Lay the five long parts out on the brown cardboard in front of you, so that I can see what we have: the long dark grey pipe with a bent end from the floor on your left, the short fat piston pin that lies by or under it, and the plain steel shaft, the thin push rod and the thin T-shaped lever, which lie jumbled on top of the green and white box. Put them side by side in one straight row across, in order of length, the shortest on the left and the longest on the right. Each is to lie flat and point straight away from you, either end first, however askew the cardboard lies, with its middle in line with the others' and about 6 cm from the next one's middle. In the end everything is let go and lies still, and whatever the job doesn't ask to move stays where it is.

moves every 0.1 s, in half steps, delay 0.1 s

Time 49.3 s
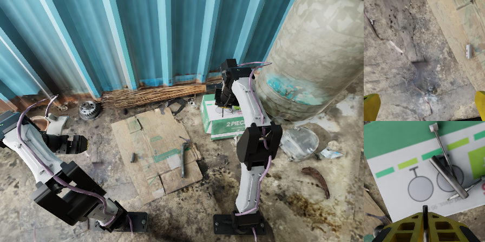C555 R544670385503597526599501485004 L398663332518591537598482497094

R442480473508502499498
R443482471508504499498
R438488462506502498498
R450486470506502500498
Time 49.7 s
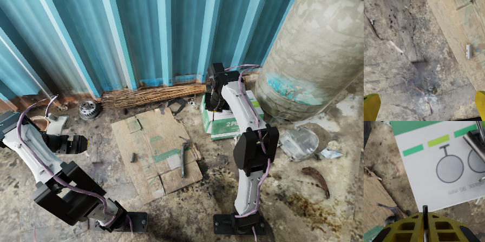C555 R533670380503596526599500488004 L398663332518591537598482497094

R446488472508502499498
R445492470508504499498
R438494462507504497498
R448490471506502500498
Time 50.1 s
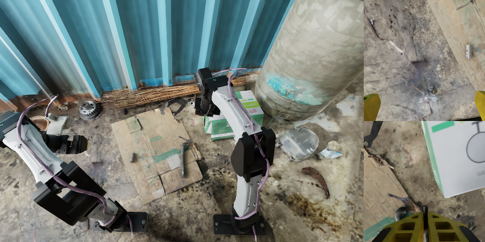C555 R523671374502596527599500490004 L398663332518591537598482497094

R446492472506502500498
R448496471506504500498
R440502463506504498498
R450500470506502498498
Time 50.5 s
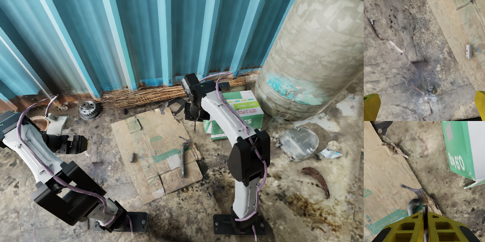C555 R513673369502596527600500492004 L398663332518591537598482497094

R448502471508502499498
R449504473508504499498
R443510469508504499498
R452504476506504500498
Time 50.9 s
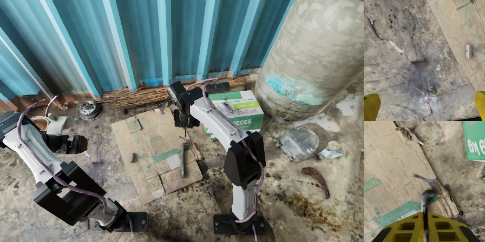C555 R502675363501596528600500495004 L398663332518591537598482497094

R452512476506504500498
R452522476506504498498
R443534471505504496498
R453530478
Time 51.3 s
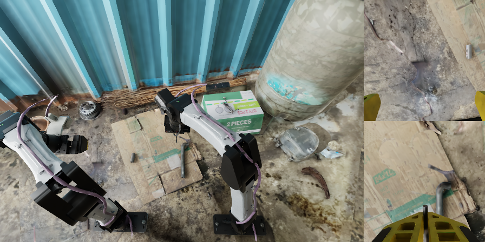C555 R493677358500596530600501496004 L398663332518591537598482497094

R453542480503502497498
R457558483502504495498
R451570479502502493498
R457560485502502493498
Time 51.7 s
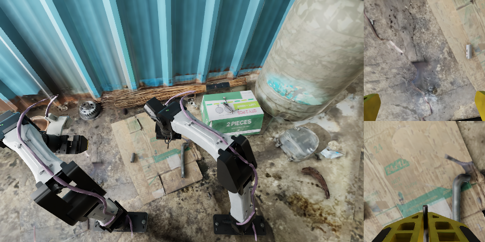C555 R484682353498595531600503498004 L398663332518591537598482497094

R458564486502502495498
R464570491502504495498
R463584487504504494498
R470572490502502493498
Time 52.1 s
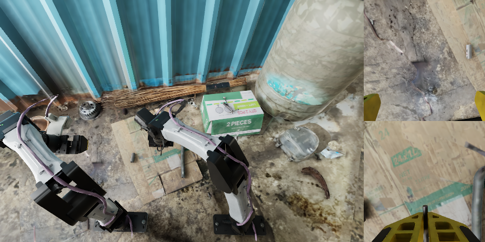C555 R477690349498595531600502500004 L398663332518591537598482497094

R480572493502502495498
R489562504505504496498
R496564506505504496498
R496562506504504494498
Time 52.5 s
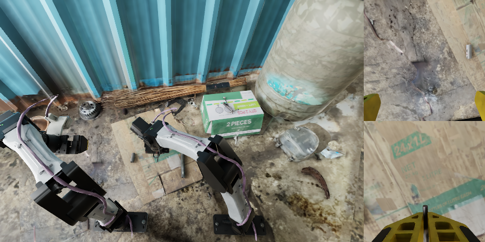C555 R473699347498595530600502500004 L398663332518591537598482497094

R495556504502504495498
R495546504502502495498
R499536503502502495498
R503534501502502495498
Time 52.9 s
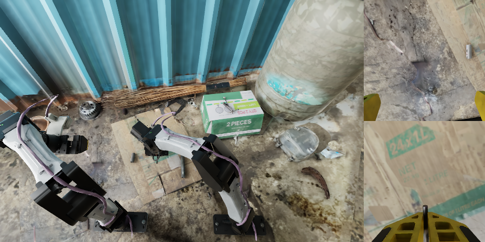C555 R472705347498595531600502500004 L398663332518591537598482497094

R504534500502502493498
R506538500502502493498
R504538500502502493498
R506540500501502491498
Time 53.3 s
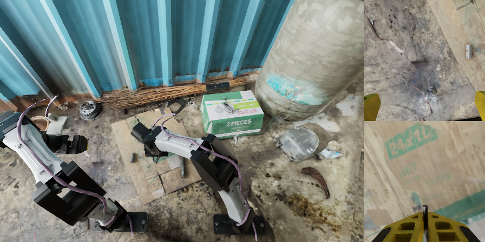C555 R472707347497595531600503500004 L398663332518591538598482497094

R506534500501502491498
R506528500501502491498
R508524499501502491498
R508522499501502491498
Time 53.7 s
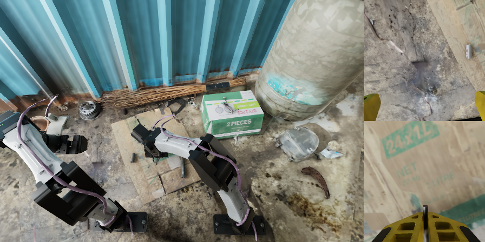C555 R472709347497595532600503500004 L398663332518591538598482497094

R510522498501502491498
R510522498501502491498
R509520496499502492498
R506512498
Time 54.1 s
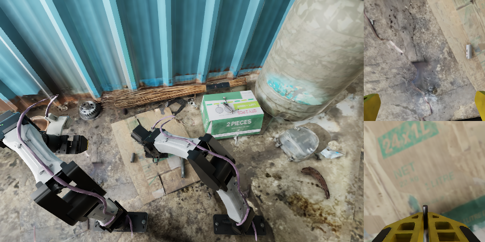C555 R472711347499595532600501499004 L398663332518591538598482497094

R504504500
hold
hold
R503498501500500500522
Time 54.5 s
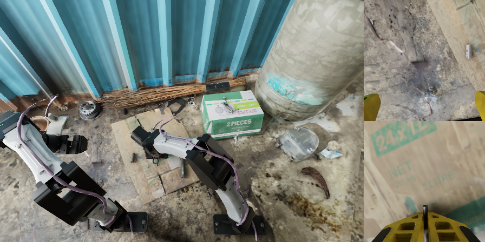C555 R472712347500595532600500499004 L398663332518591538598482497094

R502498499500500500522
R502498499500500500516
hold
hold
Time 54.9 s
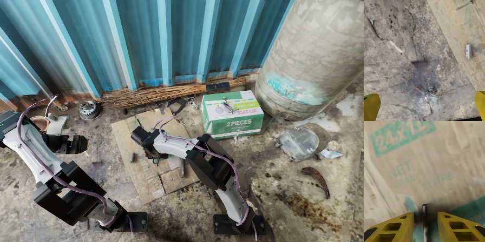C555 R473712347501595532600500499024 L398663332518591538598482497094

hold
R502472499
R502444499
R505398502
R506356509501498502500
R523330521503492501500
R550326528500486496500
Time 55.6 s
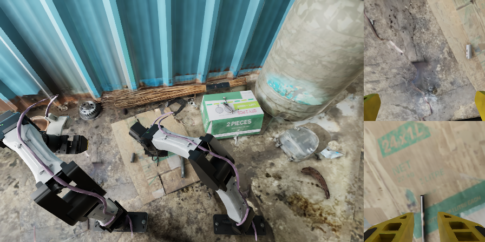C555 R473703347503595530600497499024 L398663332518591538598482497094

R587348535496480489500
R608372539491476482500
R608402533488474481500
R592416526490472485500
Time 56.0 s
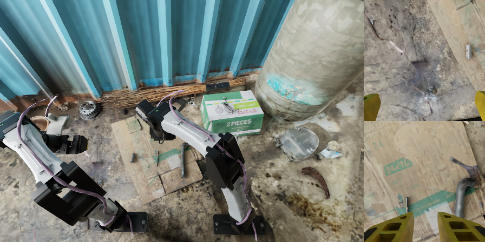C555 R484682355506595530600492504024 L398663332518591538598482497094

R581426520491472488500
R553442509493476494500
R553444514495478498500
R556442521497478497500
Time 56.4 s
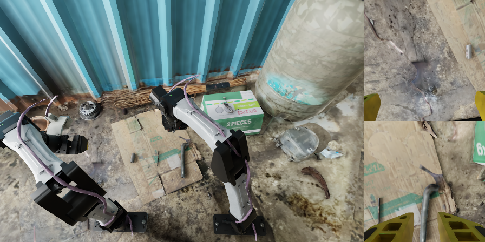C555 R496675360512596526598484513024 L398663332518591538598482497094

R568438531497478497500
R553446526500482500500
R555458526499480496507
R557466525496478495507
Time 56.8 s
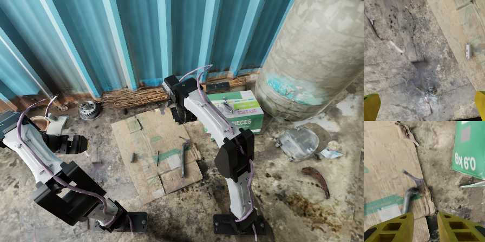C555 R507669366514596525596481519025 L398663332518591538598482497094

R565460535498476494505
R553470531499482496500
R555482530495482493500
R557490531494480491500
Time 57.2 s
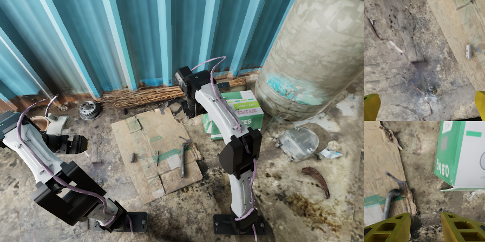C555 R517664370515596525594479526031 L398663332518591538598482497094

R567488540496478491500
R556488534499482492500
R560486537499482492500
R560488537499478492500
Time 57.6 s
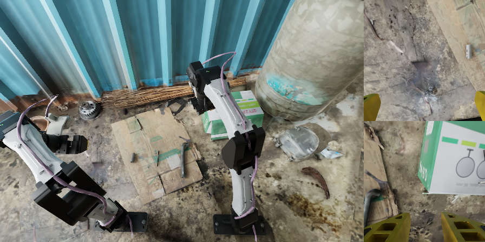C555 R527663375518595524591475532031 L398663332518591538598482497094

R569492544498478490500
R558494533499482492500
R560498537498482490500
R558502539496480491500
